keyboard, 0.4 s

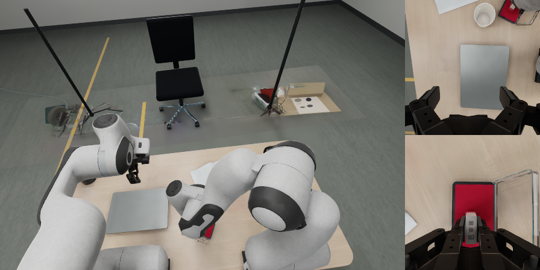R -43 1028 298, 24 97 -8, -33 0 -94, 14. L -281 752 420, 2 100 5, 10 5 -99, 85. Camera 1082, -2 78 63, 100 2 0

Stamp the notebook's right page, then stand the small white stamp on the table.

R> d1 r35 w1 x14
